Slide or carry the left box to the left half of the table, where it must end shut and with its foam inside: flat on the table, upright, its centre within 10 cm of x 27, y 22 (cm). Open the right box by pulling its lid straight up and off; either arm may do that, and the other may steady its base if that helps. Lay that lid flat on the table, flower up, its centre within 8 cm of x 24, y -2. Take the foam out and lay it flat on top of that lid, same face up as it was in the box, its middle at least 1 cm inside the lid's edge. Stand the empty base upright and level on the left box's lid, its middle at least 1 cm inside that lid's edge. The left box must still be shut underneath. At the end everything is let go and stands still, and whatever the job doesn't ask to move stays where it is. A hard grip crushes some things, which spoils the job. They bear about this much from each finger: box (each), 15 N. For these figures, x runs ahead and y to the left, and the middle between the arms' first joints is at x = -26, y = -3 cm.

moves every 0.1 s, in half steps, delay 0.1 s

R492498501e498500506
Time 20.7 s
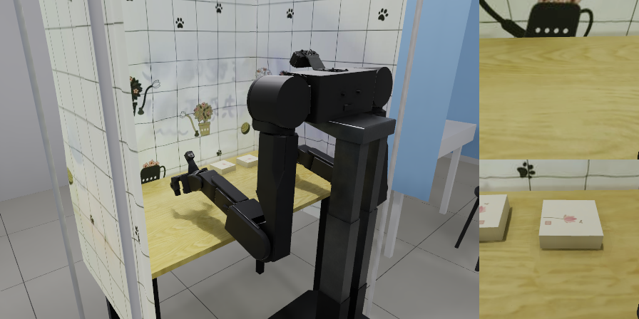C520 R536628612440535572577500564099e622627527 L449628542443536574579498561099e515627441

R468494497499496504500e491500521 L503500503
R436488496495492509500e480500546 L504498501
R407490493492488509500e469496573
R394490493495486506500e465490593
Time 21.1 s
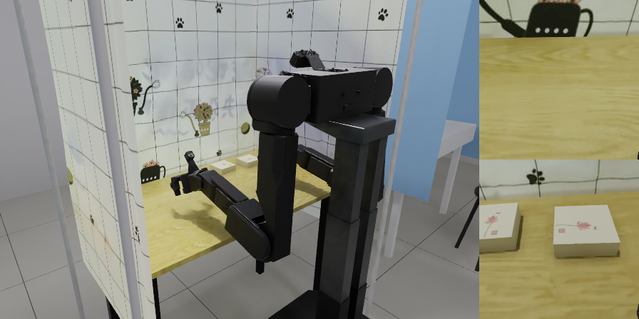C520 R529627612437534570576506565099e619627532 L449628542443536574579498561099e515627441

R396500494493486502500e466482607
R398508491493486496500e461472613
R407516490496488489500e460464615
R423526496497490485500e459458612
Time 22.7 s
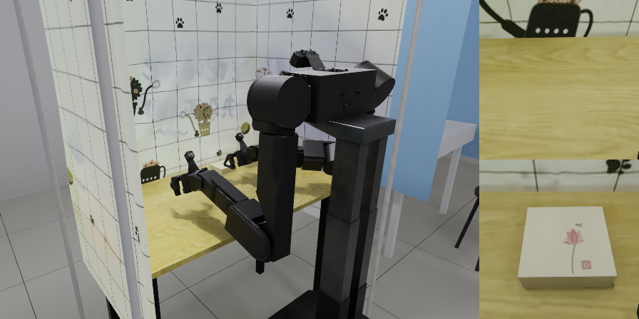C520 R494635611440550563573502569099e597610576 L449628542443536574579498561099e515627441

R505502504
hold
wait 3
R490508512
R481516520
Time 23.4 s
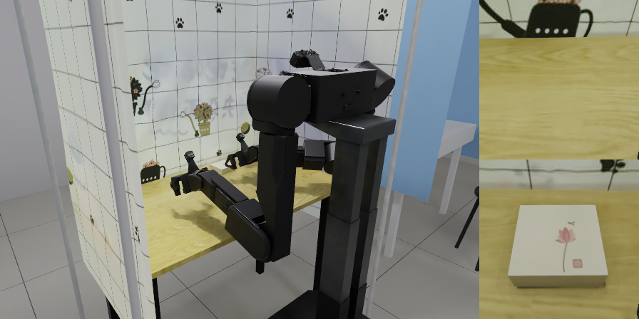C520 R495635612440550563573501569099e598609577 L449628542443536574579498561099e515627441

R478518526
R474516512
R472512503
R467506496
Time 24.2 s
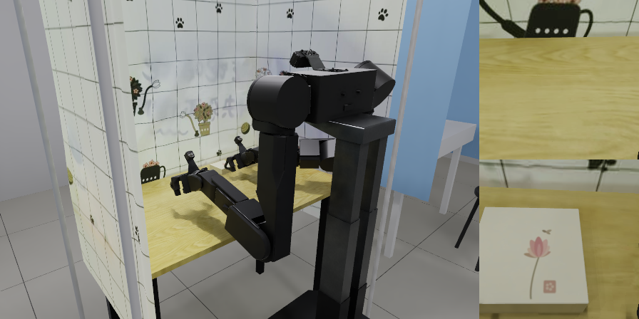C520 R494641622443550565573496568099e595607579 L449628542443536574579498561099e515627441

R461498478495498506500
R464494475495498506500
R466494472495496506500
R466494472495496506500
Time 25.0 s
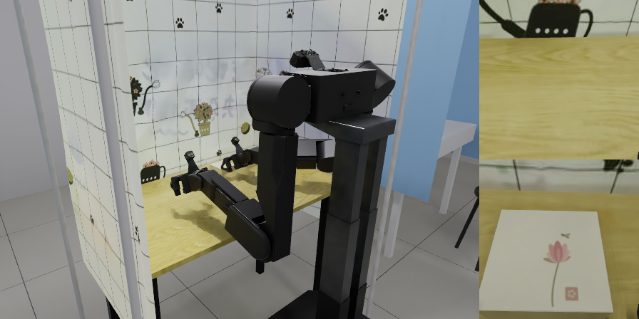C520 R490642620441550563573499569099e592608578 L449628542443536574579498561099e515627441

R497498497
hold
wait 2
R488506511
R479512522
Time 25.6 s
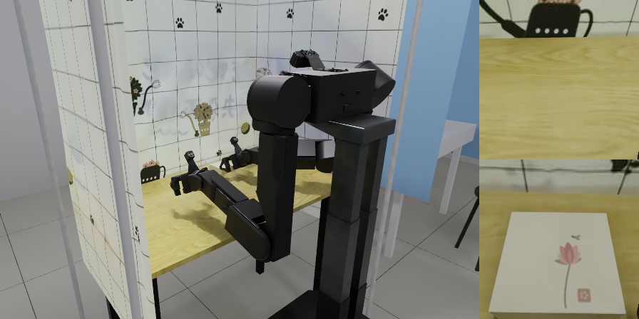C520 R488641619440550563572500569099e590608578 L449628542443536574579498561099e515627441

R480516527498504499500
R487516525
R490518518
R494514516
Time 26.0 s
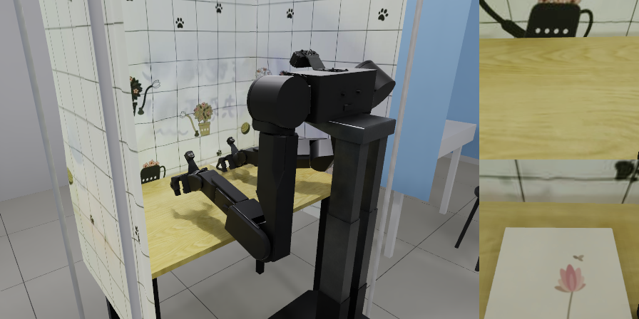C520 R484643623441550563573500568099e586607578 L449628542443536574579498561099e515627441

R494512513
R493508512
R492510509
R492510509
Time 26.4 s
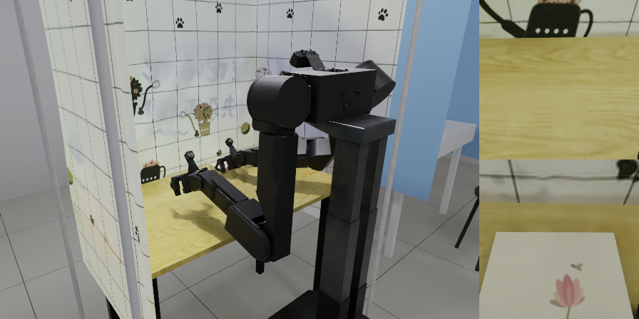C520 R483645626441550563573499568099e583606579 L449628542443536574579498561099e515627441

R496508507
R499504504500502500495
R500502500500502500495
R498502499499502502495
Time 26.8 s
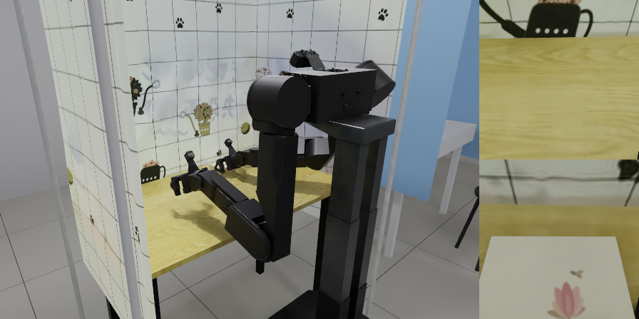C520 R482646627442550564573499568096e582605579 L449628542443536574579498561099e515627441

R500502497499500502495
R501502498500500500495
R503504500498500499495
hold
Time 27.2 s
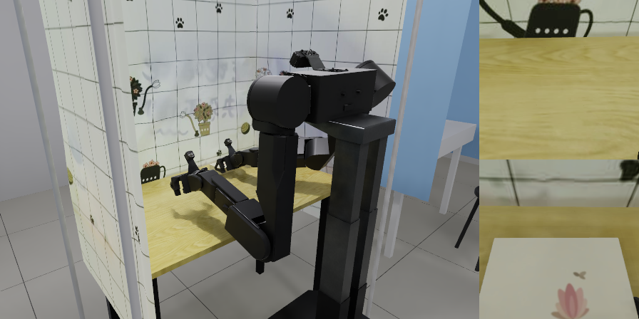C520 R482646627441550564574500568089e581605578 L449628542443536574579498561099e515627441

hold
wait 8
R486502476500488500500 L498496483504512501500
R471504450500478500500 L500492466506524502500
R468504445503476500500 L488496449499522507500
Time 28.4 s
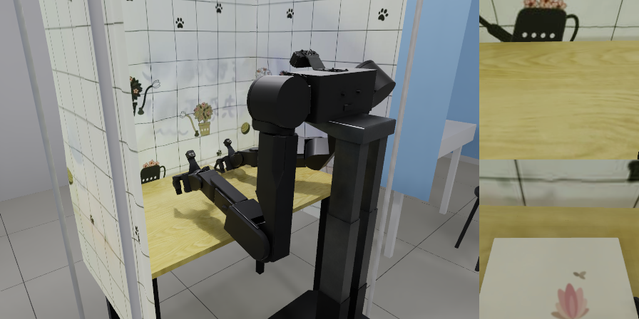C520 R480646625439550561571501570089e581605578 L451626543450533580584495555099e513627439

R467504436503474500500 L484498440501520506500
R464502431501470498500 L494492451505524504500
R467502434501472498500 L491496451502522504500
R467502436501474498500 L486498447501522506500
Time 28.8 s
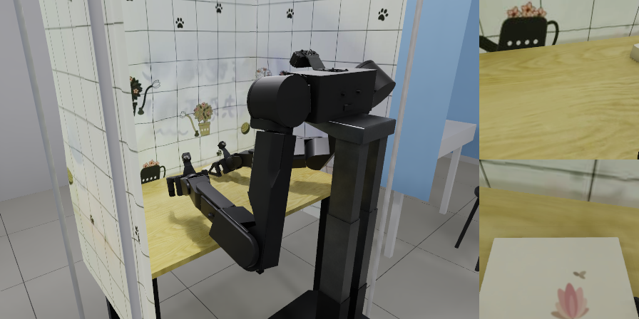C520 R473646614429550550558501582089e581605578 L451624535464528589592496539099e505621425

R464500431500472500500 L491498448503524505500
R464500434500472500500 L486508447500520503500
R461500428500472500500 L485510449499520502500
R456500422502470501500 L488504449503524503500
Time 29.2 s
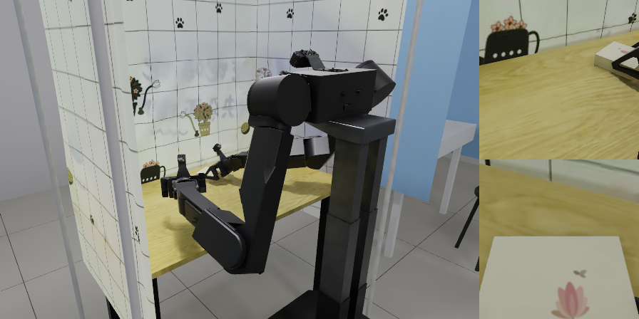C520 R467646604421550537542500591089e579604579 L451621527480522596598498521099e497613413

R456498425500472500500 L485506449500520503500
R455500426500474500500 L481510448499518502500
R455500429500472500500 L490502450504524501500
R458502434500474500500 L484506450500520503500
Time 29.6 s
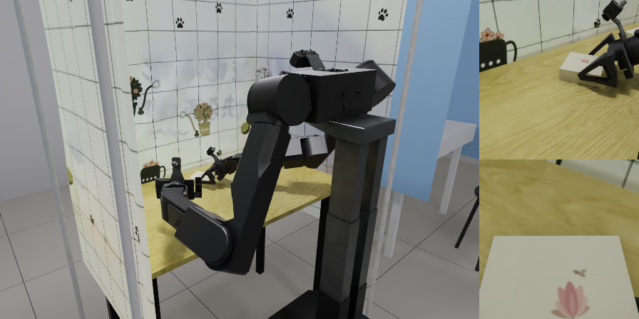C520 R460646591416550521524500597089e576603579 L452619519498516599600500502099e489605406

R458502434500474500500 L478510467494506501500
R456502430501472498500 L487510484
R460502436501476498500 L498506493
R460502433500476500500 L498508493
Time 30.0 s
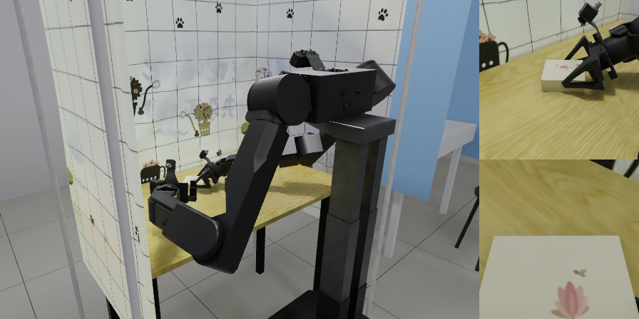C520 R453646579413550505506500600089e569600578 L450619515505516599600501495099e485600403

R459502430500472500500 L498506496
R461502437501474498500 L497506495
R460502436501476498500 L498506496
R458502432500472500500 L498504496
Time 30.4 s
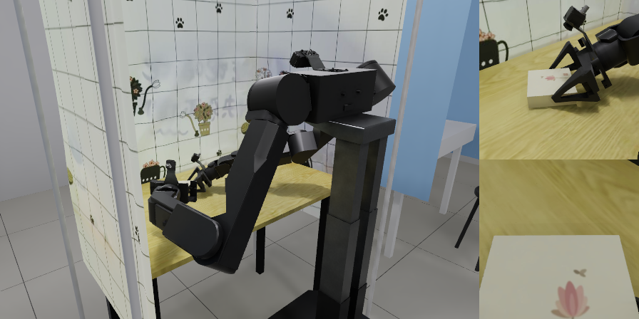C520 R446646567414550490488501599089e561597576 L450619515504517598600501495099e485600403

R462502440503476500500
R470504457504488498500
R480502468
R488502480501498498512
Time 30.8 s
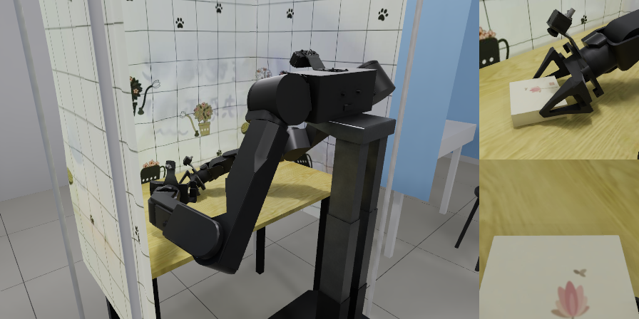C520 R441646558416550479477501597089e553593573 L450620514504517598600500496099e485600403

R491500482502498501512
R495500488502498501508
R495500488
R495500488
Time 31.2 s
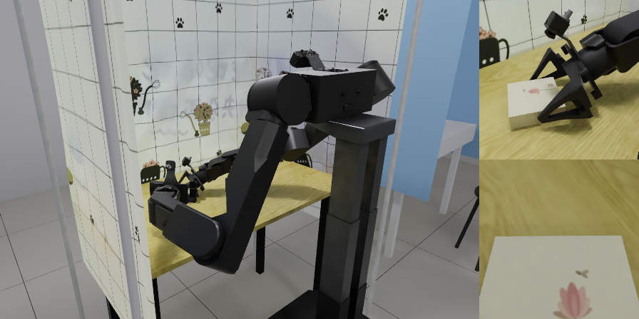C520 R440646557416550479476501597099e552593573 L450619514504517598600500496099e485600403

R496498486
R497478487
R499462492
R499452494
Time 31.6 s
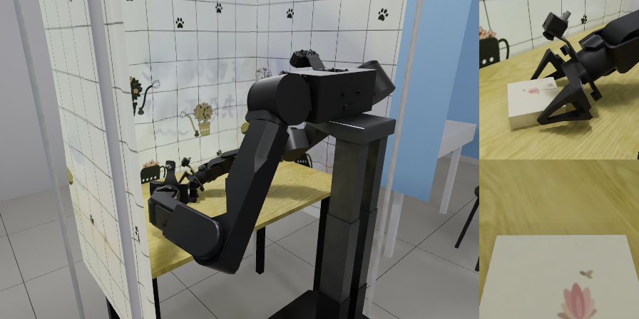C520 R440646555417551479476501597099e551593572 L450620514504517598600500496099e485600403

R505460507
R508468522e515488526
R513476531e517486530
R517484540
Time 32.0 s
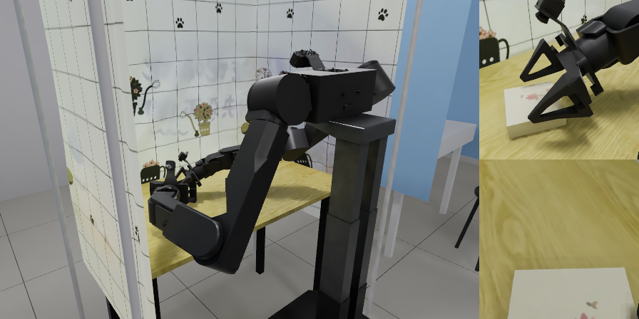C520 R437638549416549476474502596099e551593573 L450620514504517598600500496099e485600403

R521492543
R521494543
R520490542
R517494542
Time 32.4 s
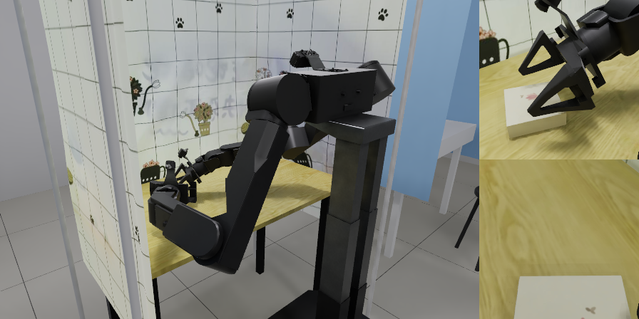C520 R438635549416549476473501596099e552592574 L450620514504517598600500496099e485600403

R516498544
R516502544
R517504545
R518504544
R518504544
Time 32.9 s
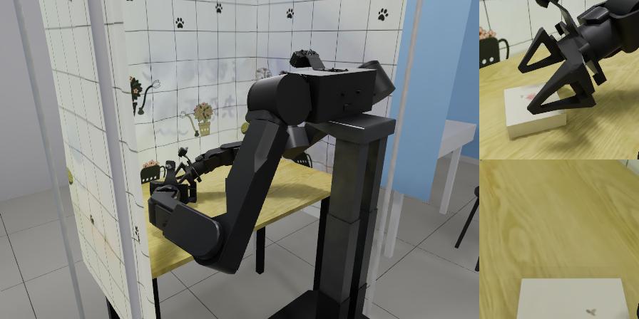C520 R438634550416549476473501596099e552591575 L450620514504517598600500496099e485600403

R513506537
R504502517
hold
hold
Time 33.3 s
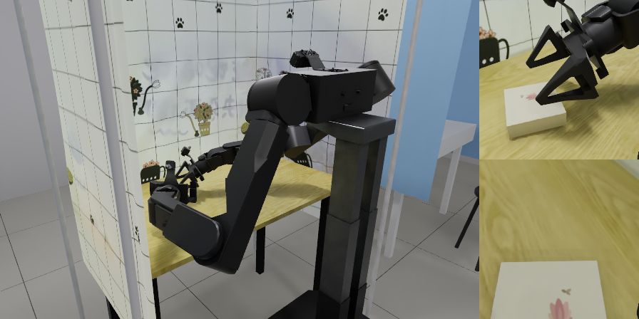C520 R440635555416550478475500597099e555591577 L450620514504517598600500496099e485600403

hold
R500498500e501502498
R500490500497502503500e505510497
R499480502495506506500e515520491
R502470504492508509500e523532485
R508472509490510510500e533546478
R514468524490516512500e539554472
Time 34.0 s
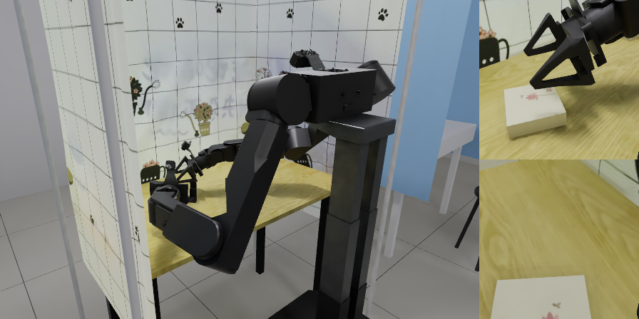C520 R439629557413545481479502598099e557595576 L450620514504517598600500496099e485600403

R518460544489522514500e544556469
R530460558489524514500e549560463
R544466585491530514500e554562457
R560474607491538511500e559562450
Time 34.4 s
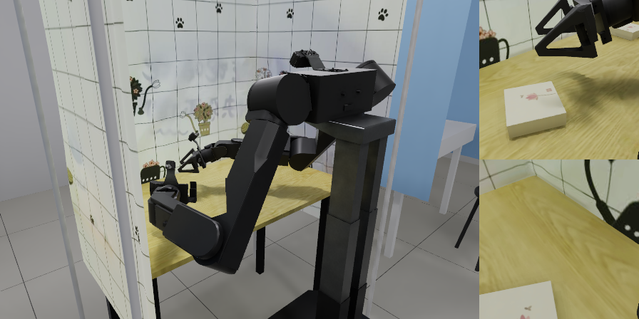C520 R443621568407537492494507600099e565605570 L450620514504517598600500496099e485600403

R581488622492542506500e562560444
R602500631495546503500e564558441
R625514640497550500500e565554437
R645528635498550496500e565550434
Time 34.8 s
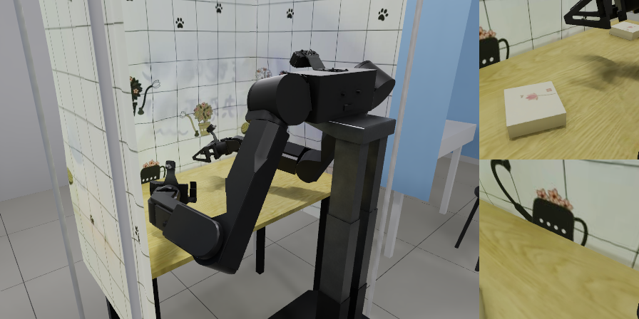C520 R459619593408534518523510597099e576616560 L450620514504517598600500496099e485600403

R664540631496552492500e563544433
R676546617497550487500e559536435
R680548599497548485500e555530437
R675546583498544483500e550524443
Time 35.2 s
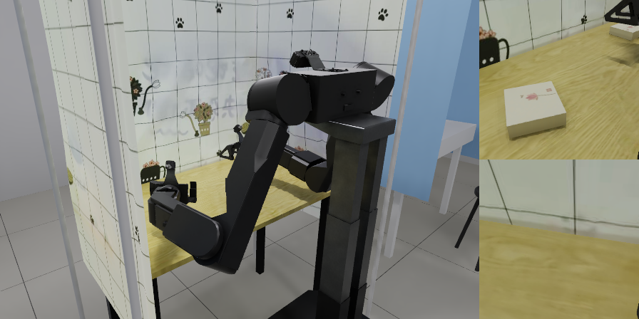C520 R490627618422541548555509583099e587624548 L450620514504517598600500496099e485600403

R661542563500538484500e543518448
R641536546500532484500e536514457
R609530528499524486500e528510466
R568518512499514492500e518506478
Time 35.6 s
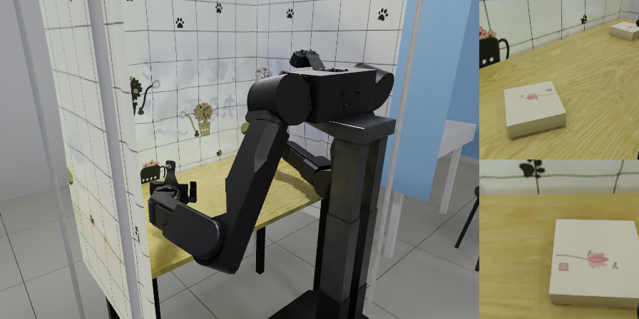C520 R519634630440548564574503567099e594627539 L450620514504517598600500496099e485600403

R533510504501506496500e512502489
R516508500
R511508499
R511510499
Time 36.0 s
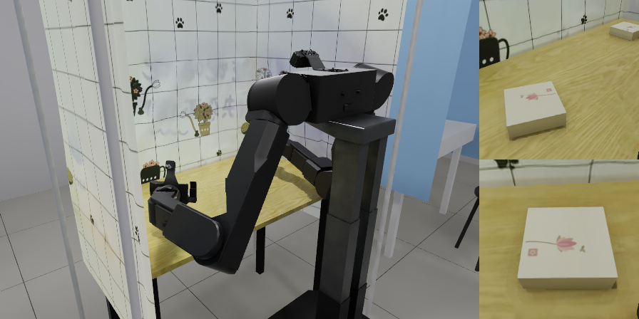C520 R524635632443549566577503564099e596628537 L450620514504517598600500496099e485600403

R511510499
R510508498
R506504499
hold
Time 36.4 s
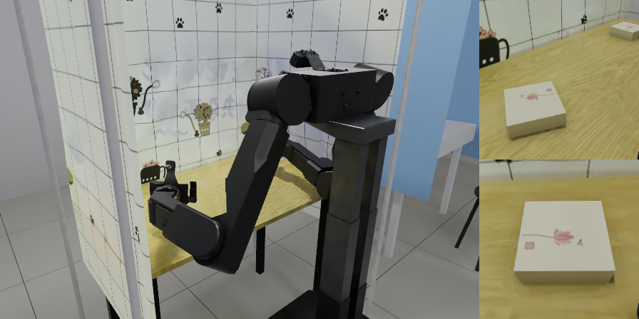C520 R525636631444550566577502564099e596628537 L450620514504517598600500496099e485600403

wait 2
R495508512
R491514521
R489522522
R485522521
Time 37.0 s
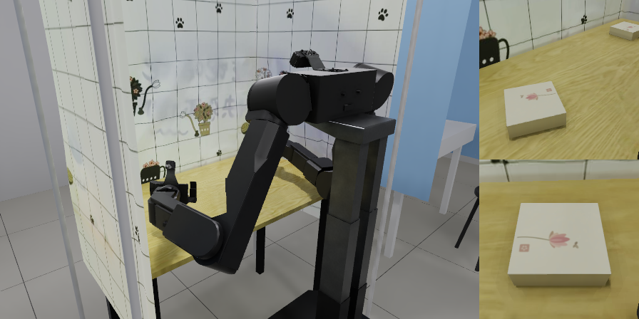C520 R525637633444549567577501564099e597627538 L450620514504517598600500496099e485600403

R486518517e503494528
R487516515e505494528
R485516511
R478514508
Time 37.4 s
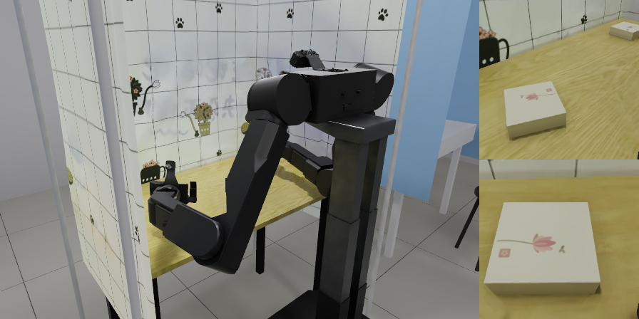C520 R525639637446550568578499562099e597627542 L450620514504517598600500496099e485600403

R476514506
R482512503
R486508501
R487504500
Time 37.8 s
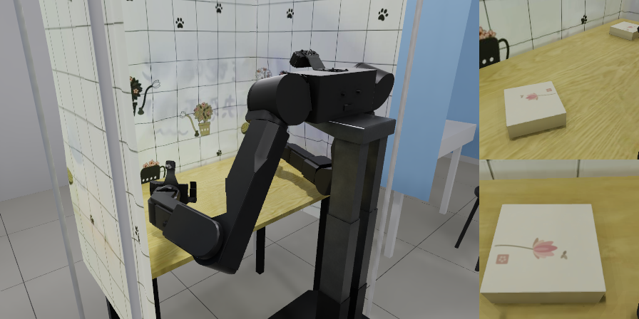C520 R524641638446550568578500563099e596626544 L450620514504517598600500496099e485600403

R487504500
R490502500
R496502499
hold
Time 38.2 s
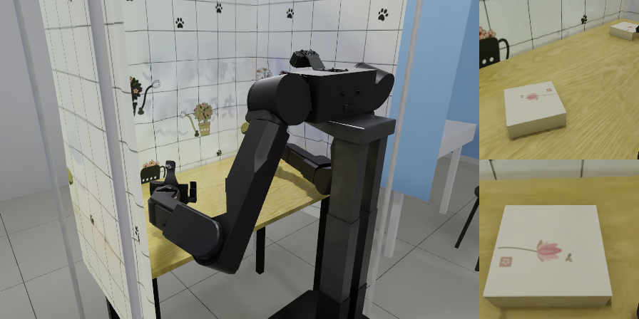C520 R523641638445550567577500563099e596626545 L450620514504517598600500496099e485600403

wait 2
R494498498
R487498497
R485496496
R489498494
R491502492
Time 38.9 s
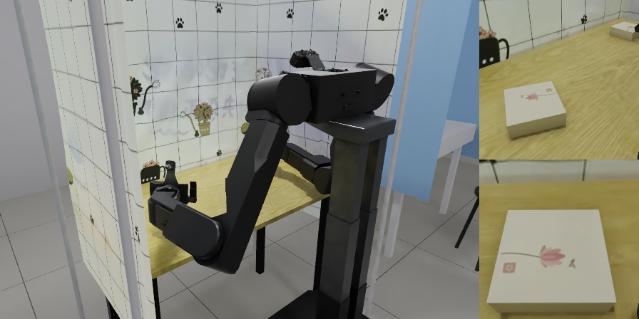C520 R522641639445550567577500563099e595626545 L450620514504517598600500496099e485600403

R492502494
R494502492
R492502491
R492502494
R492502494
R495502493
R494500495
R494500495
R494500495
R494500495
R494500495
R494500495
R495500496
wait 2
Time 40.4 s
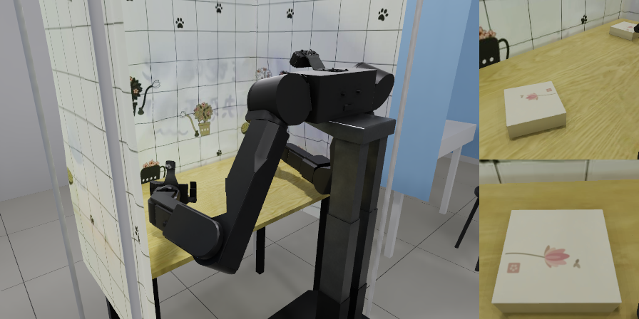C520 R521641638445550567577501563099e595626545 L450620514504517598600500496099e485600403

hold
R490510512
R484518523
R480524527
R485522524
R493522521
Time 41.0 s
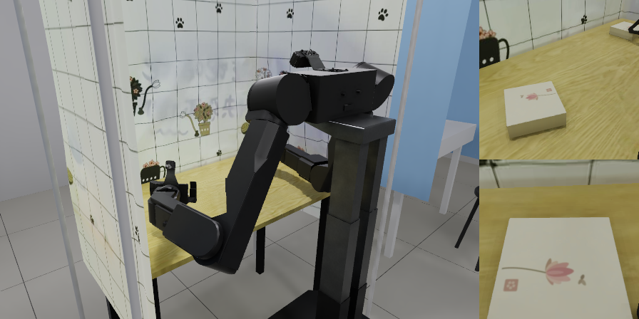C520 R518643641444549567577501563099e592625548 L450620514504517598600500496099e485600403

R498518519
R503512515
R503506518e509492523
R502506520e510492526
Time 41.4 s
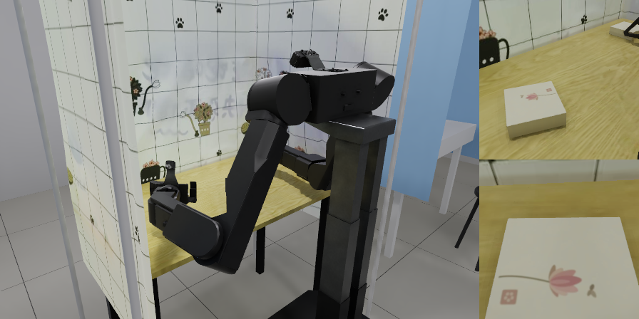C520 R515645643444550566577502563099e591624550 L450620514504517598600500496099e485600403

R502508523
R514508530
R521506528
R525504526501502496495
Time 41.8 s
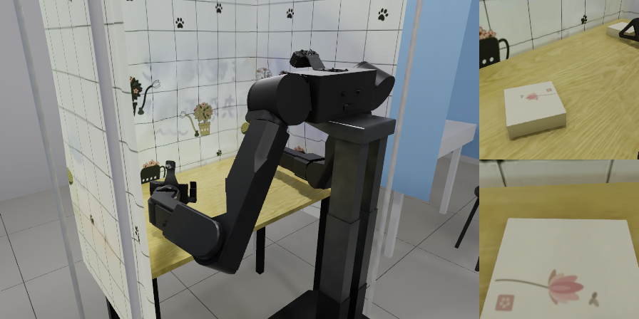C520 R512647643443550566577502564099e589623552 L450620514504517598600500496099e485600403

R526500524503502497495
R526498524503502497495
R526498524503502497495
R526498524503502497495
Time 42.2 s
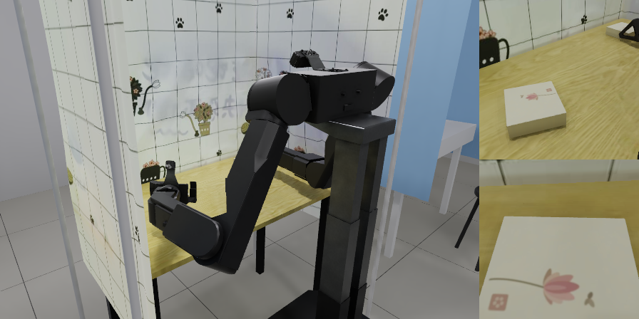C520 R512647643443550565577503564093e589623552 L450620514504517598600500496099e485600403

R525500523503502497495
R519498518
R508500506
R503500503
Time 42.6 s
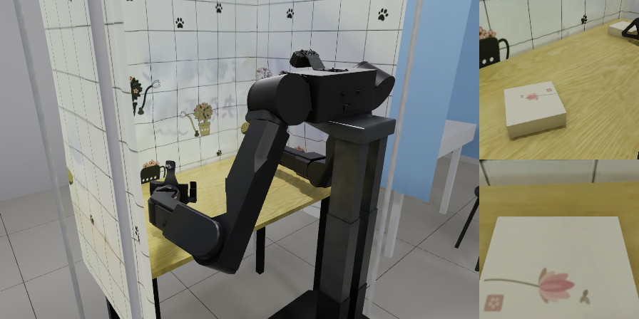C520 R514647646445550566577501564088e591622554 L450620514504517598600500496099e485600403

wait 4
R495500472500490500495
R486500442500478500495
R487498440501480498495
R491500436501478498508
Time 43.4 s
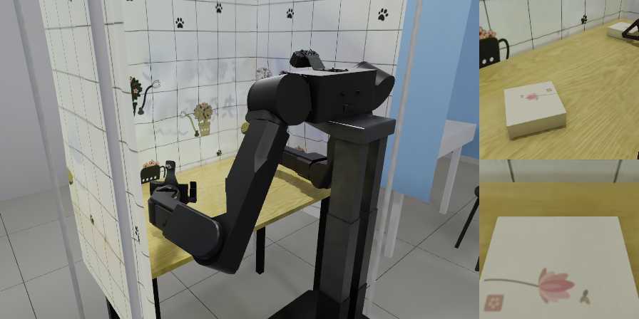C520 R512647641439550561571502570088e593623553 L450620514504517598600500496099e485600403

R485496428503474500500
R492498444503480500500
R490498443500478500500
R488496436501472498500
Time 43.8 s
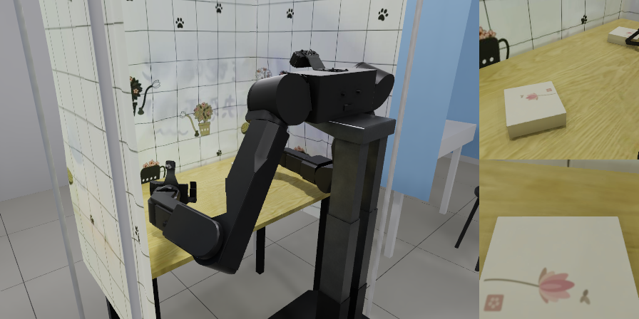C520 R509647629430550551560502580088e597625549 L450620514504517598600500496099e485600403

R494498451503482500500
R497498469503494500500
R495494472
R495472475
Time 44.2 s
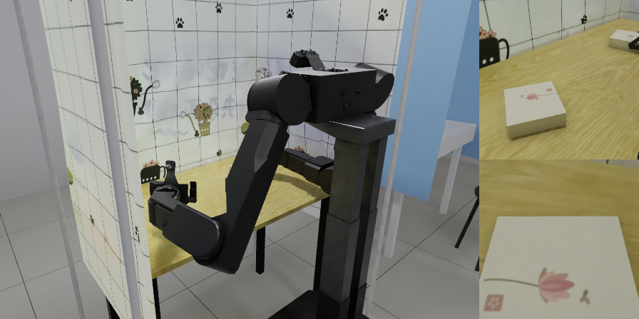C520 R508647623425550544551501586088e600625548 L450620514504517598600500496099e485600403

R492450478
R486428486
R485422487502500507500
R486448486502500507500
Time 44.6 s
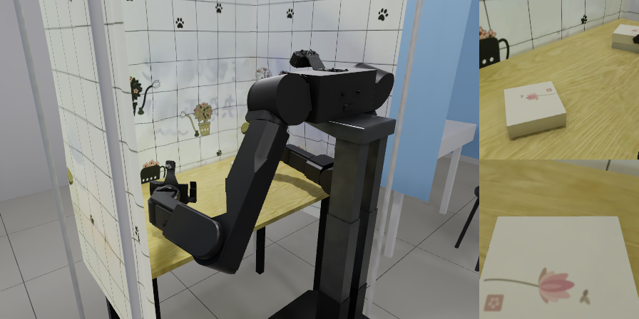C520 R509641621427553543551499586088e601625547 L450620514504517598600500496099e485600403

R485466490502500507500
R485484487
R483486489
R483486489499498507500
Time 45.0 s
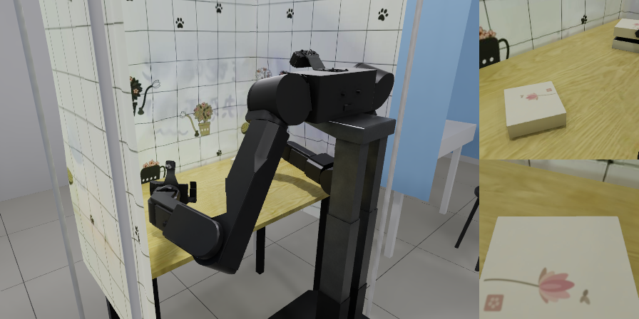C520 R510637621427552544551499586088e601625547 L450620514504517598600500496099e485600403

R483486489499498507500
R486488489
R486490489
R486494489
R491498492
